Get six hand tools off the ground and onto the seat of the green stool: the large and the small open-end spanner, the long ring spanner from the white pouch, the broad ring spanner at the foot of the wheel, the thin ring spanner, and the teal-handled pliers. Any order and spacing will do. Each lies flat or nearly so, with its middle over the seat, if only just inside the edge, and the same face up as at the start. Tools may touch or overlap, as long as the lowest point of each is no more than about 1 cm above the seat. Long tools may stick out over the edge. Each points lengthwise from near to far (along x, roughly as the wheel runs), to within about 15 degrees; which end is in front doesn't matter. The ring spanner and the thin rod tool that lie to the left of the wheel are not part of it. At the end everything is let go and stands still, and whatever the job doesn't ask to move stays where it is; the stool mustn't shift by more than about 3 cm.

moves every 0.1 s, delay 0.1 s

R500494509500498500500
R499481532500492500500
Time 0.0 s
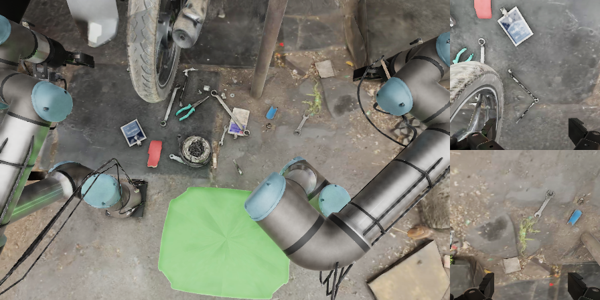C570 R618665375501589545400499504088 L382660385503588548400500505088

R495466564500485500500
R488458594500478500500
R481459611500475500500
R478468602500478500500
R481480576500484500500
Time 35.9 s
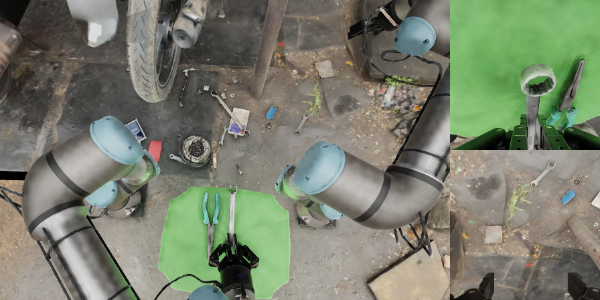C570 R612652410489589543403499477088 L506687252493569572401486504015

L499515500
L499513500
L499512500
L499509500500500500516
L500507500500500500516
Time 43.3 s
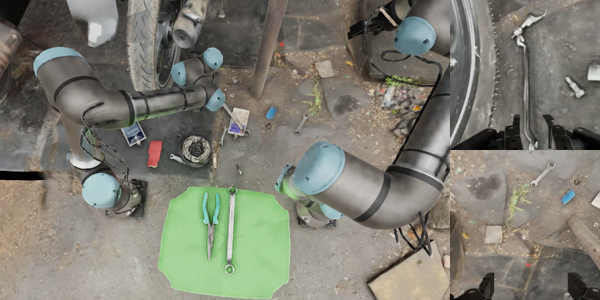C570 R612652410489590543403499477088 L454746422456588518586547482031

hold
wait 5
L499504504500500500494
L497508509500500500494
L495511513500500500494
L494513517
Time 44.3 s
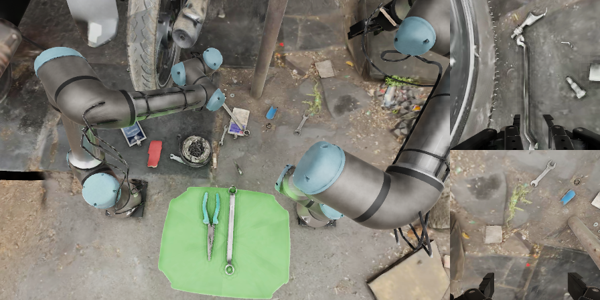C570 R612652410489590543403499477088 L454747423456588518586547482028

L494513519
L494513519
L494514520
L493514520
L493514520
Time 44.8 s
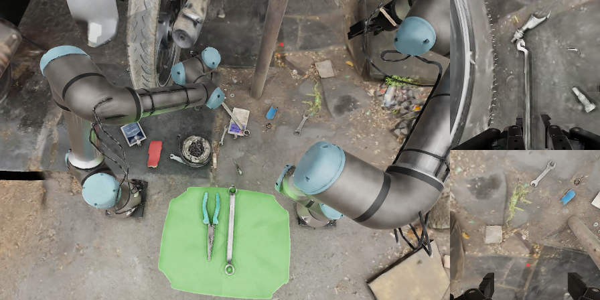C570 R612652410489590543403499477088 L452752428456588518586547482024

L493514520
L492515516
L492517513
L491518510
L491517507
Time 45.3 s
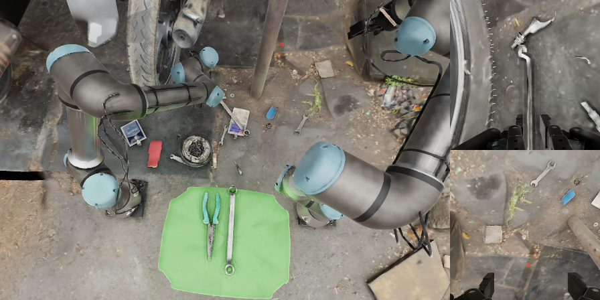C570 R612652410489590543403499477088 L450756433456588518587547482024

L492515505
L493512504
L495509503500500500476
L496506502500500500476
L497503502500500500476
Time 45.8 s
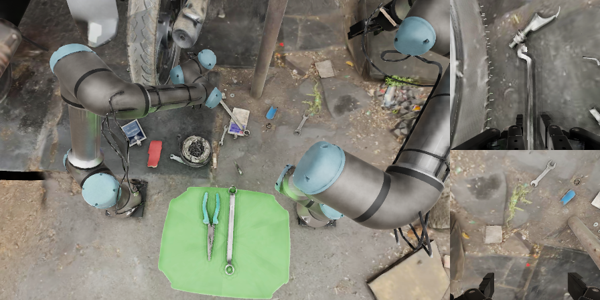C570 R612652410489590543403499477088 L448761434456588518587547482024

L498502501500500500477
L499499499500500500491
L499497499500500500492
L499496499500500500492
L499494499
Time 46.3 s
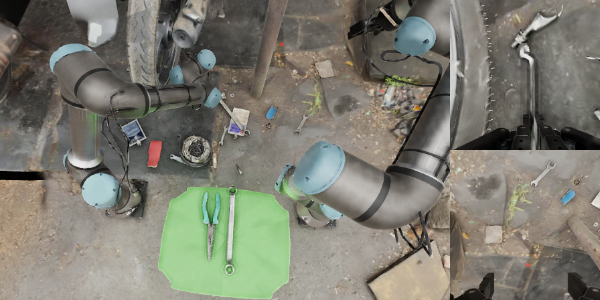C570 R612652410489590543403499477088 L447761434456588518586547482009

L503491497
L507487496
L512484494
L515482493
L517481493
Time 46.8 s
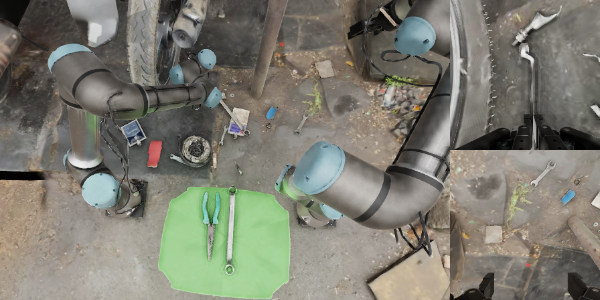C570 R612652410489590543403499477088 L448759433456588518586547482007

L517480492
L518480492
L516482493
L512486496
L508490498
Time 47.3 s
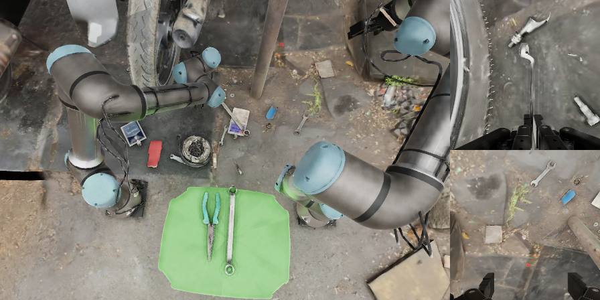C570 R612652410489590543403499477088 L452754430456588518586547482007

L505493499
L503495500
L502496501
L502497501
L501498501
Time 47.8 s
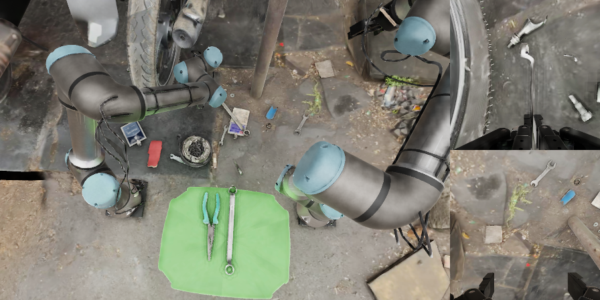C570 R612652410489590543403499477088 L454753430456588518586547482007

hold
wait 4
L503498498499501500494
L514492492498505499494
L530482482497512497494
L549470468495521495494
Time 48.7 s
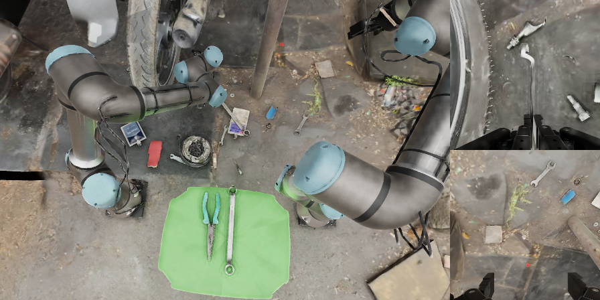C570 R612652410489590543403499477088 L455751429456588518586547481007

L568458453493531494494
L583448435491540493494
L594438418489548491494
L574450431491539493494
L576444418491544493494
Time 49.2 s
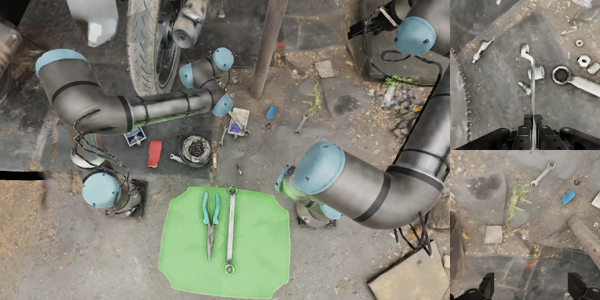C570 R612652410489590543403499477088 L476738415470592524578538450007

L577438403491550492494
L560450420493541494494
L563442402492548493494
L561436388492554492494
L547448407494544494494
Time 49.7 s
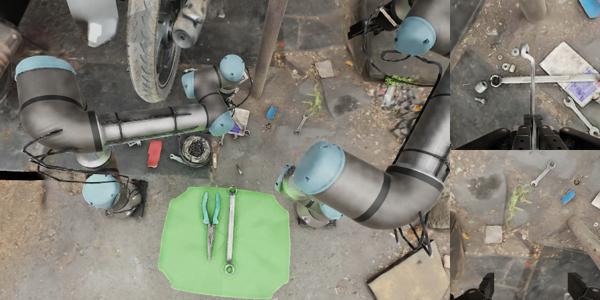C570 R612652410489590543403499477088 L498721390489596525549528417007

L544442392494551493494
L538438380495556492494
L527451403496545493494
L522446392496550492494
L514445387496553491494
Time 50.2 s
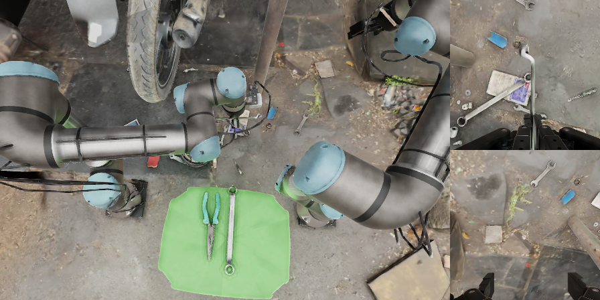C570 R612652410489590543403499477088 L511703357509598520502520402007

L508442379497557490494
L503454404498545492494
L497456407499544492494
L491460415499541493494
L488463420499539493494
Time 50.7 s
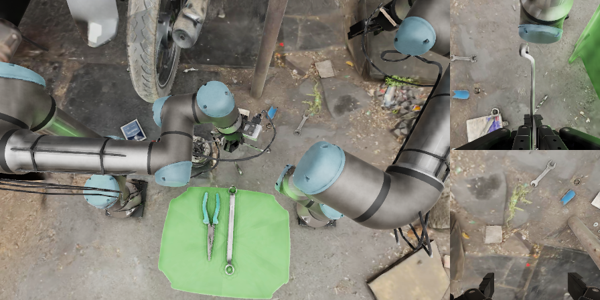C570 R612652410489590543403499477088 L514687326526596508455520413007

L487468430499535493494
L488476447499527495494
L491485465500518497494
L494492480500510498494
L496497489500505499494
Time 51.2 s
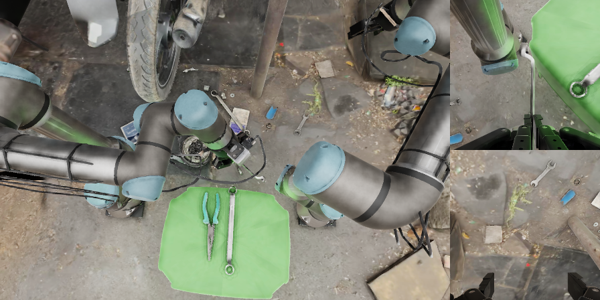C570 R612652410489590543403499477088 L511678307533594498431523431006

L498500495
L499501497
hold
hold
hold
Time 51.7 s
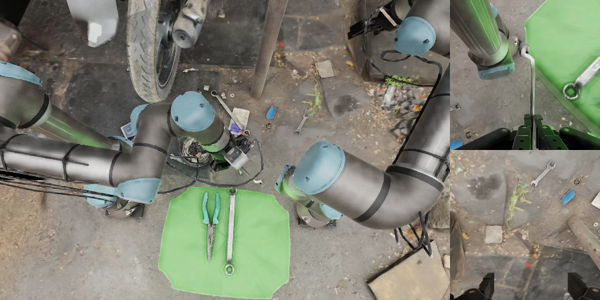C570 R612652410489590543403499477088 L511677305534594497429523433006

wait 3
L504502490501506500494
L512506463504519499494
L521512424508538498494
L525517385511555496494
L521515400510548496494
L516518384511555495494
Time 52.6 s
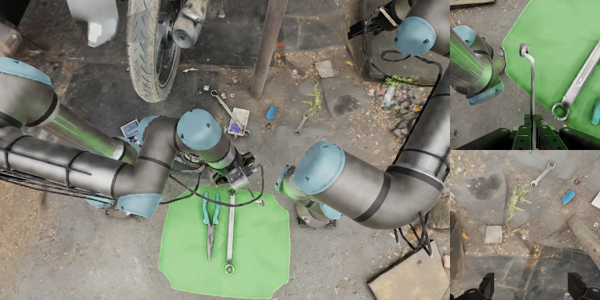C570 R612652410489590543403499477088 L515680290534594493415527455006

L508518384510553495494
L503516397509547495494
L500512424507534496494
L499508452504522498494
L499504475502512499494
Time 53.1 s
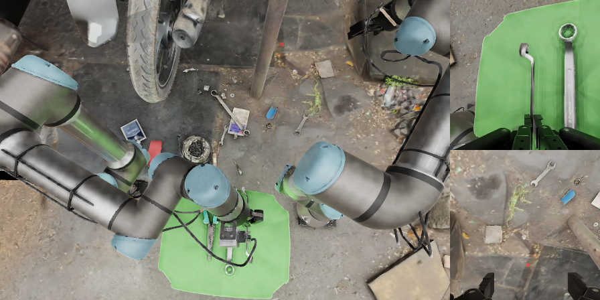C570 R612652410489590543403499477088 L518684259533593485406534504006

L500502488501506499494
L500501494
L500500497
hold
hold
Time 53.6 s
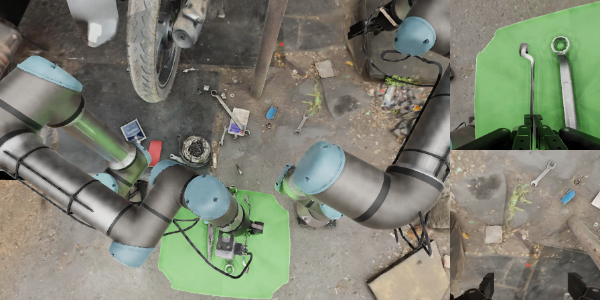C570 R612652410489590543403499477088 L518685254533593483407535512006

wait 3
L500505501
L500509501
L500513501
L500515501
L500515500
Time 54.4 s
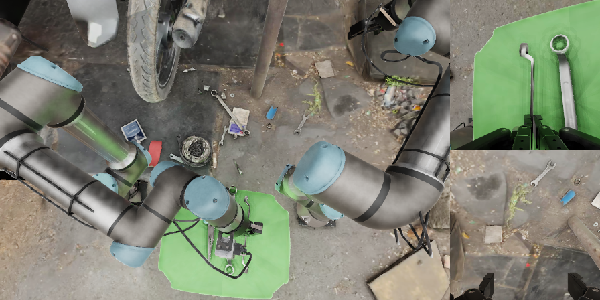C570 R612652410489590543403499477088 L518687254533593484407535512006

L501514500
L501512500
L501509500500500501520
L500506500500500501520
L500504500500500500520
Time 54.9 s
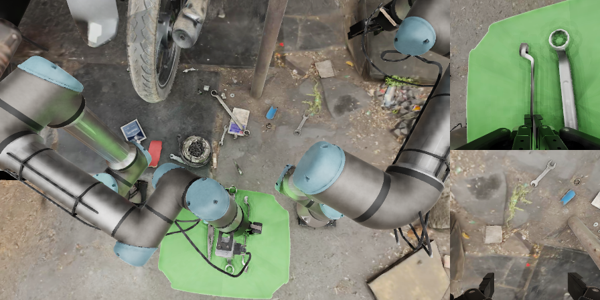C570 R612652410489590543403499477088 L518691254533593484407535512006

L500502500500500500520
L500500500500500500507
L500498500
L500492500
L500486500
L500480500
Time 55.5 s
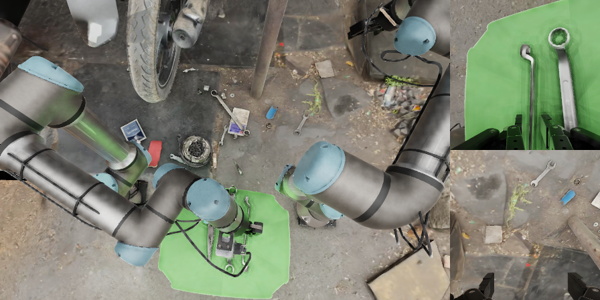C570 R612652410489590543403499477088 L518691255532593484407534512026

L500478500
L500482500
L500487500
L500492500
L500495500
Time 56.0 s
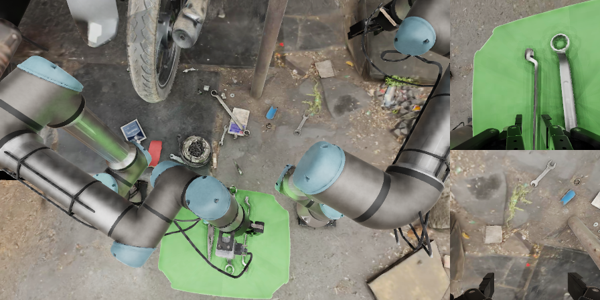C570 R612652410489590543403499477088 L518686255532593484407534512026

L500497500
hold
hold
hold
hold
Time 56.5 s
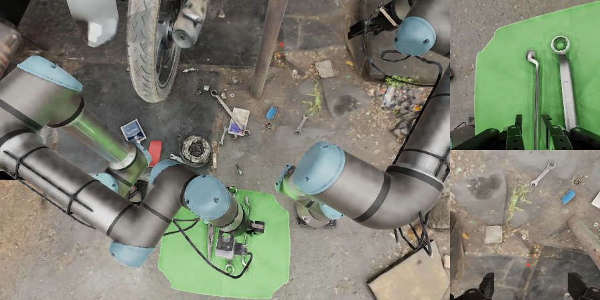C570 R612652410489590543403499477088 L518685255532593484407535512026

hold
L506499520500495499500
L518495565500483496500
L524492610501472493500
L521492602501475493500
L516492600501476493500
L509495569501483495500
L505497544501489497500
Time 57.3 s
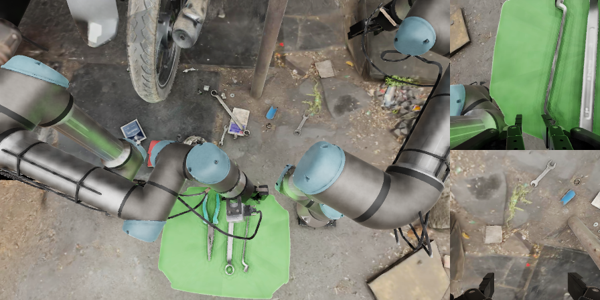C570 R612652410489590543403499477088 L523683279540591492409540492026

L502499525501494499500
L501500512500497499500
L500500506
L500500503
hold
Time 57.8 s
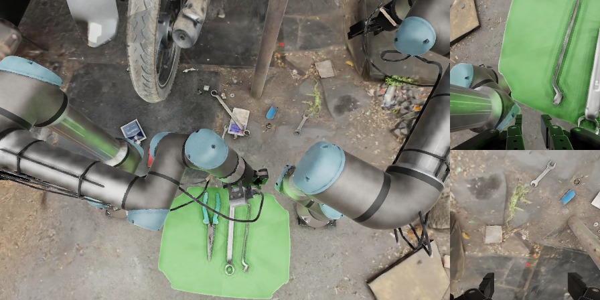C570 R612652410489590543403499477088 L524682288543590495410542486026

hold
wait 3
L502504505501499501500
L509514524502496504500
L518529553504492507500
L526548589506487512500
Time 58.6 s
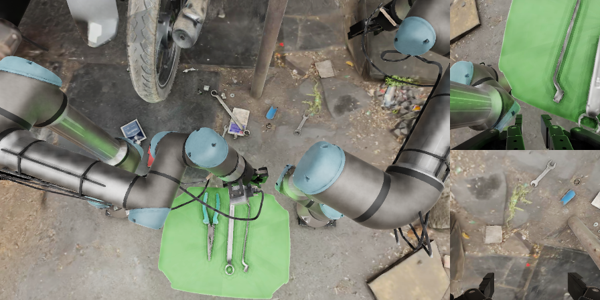C570 R612652410489590543403499477088 L525684290542591496410541485026

L528566626506482516500
L522557609505484513500
L514571634504482516500
L507554601503486512500
L496570627502483515500
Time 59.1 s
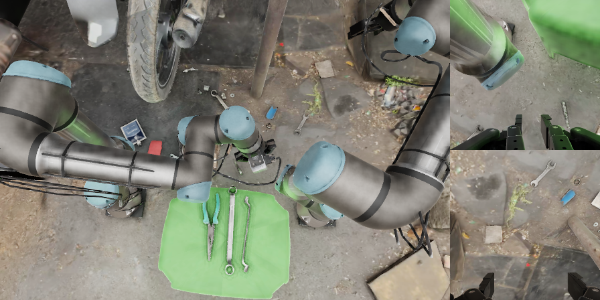C570 R612652410489590543403499477088 L532700321529595507409530472026

L494555598501487512500
L480572626500484515500
L481556597500488511500
L466572620498485514500
L471556591498488511500
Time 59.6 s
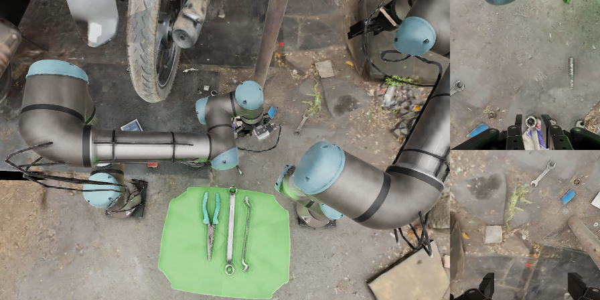C570 R612652410489590543403499477088 L529719354514598512411518459026

L457569607497486512500
L465552581497489509500
L454560589497488510500
L450559585496488510500
L454552572496490509500
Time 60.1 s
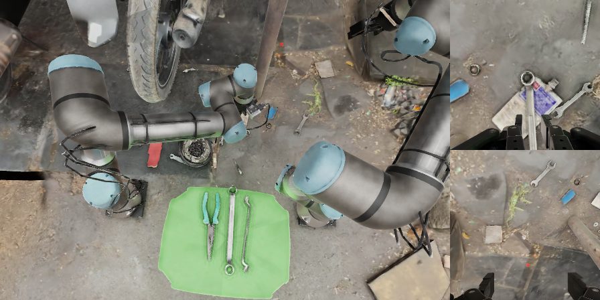C570 R612652410489590543403499477088 L518737383502599510416507447026

L465538552497493506500
L477524532498496504500
L488513517499498502500
L495507509
L498504504
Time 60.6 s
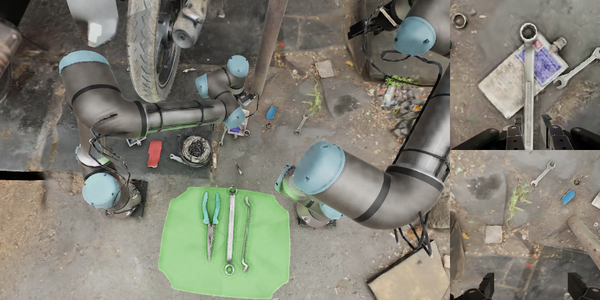C570 R612652410489590543403499477088 L508748397495600507419500441026

L500502502
hold
hold
hold
hold
L499505501500500500514
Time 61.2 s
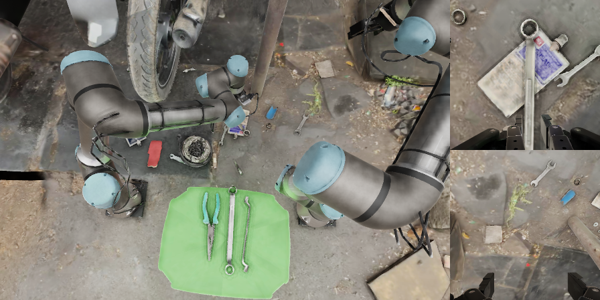C570 R612652410489590543403499477088 L508748398495600507420500441026

L498511502500500500514
L497517503500500500514
L496522504500500500514
L495524504
L496523504
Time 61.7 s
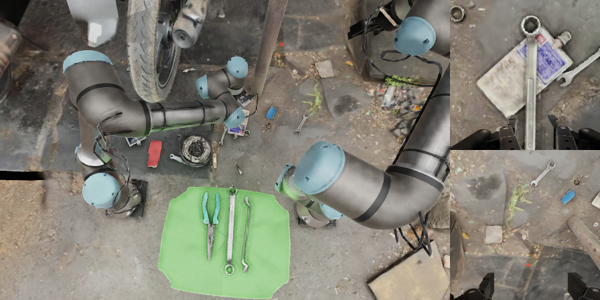C570 R612652410489590543403499477088 L508751399495600507420500441040

L496524503
L496524502
L497525501
L497519501
L498516500
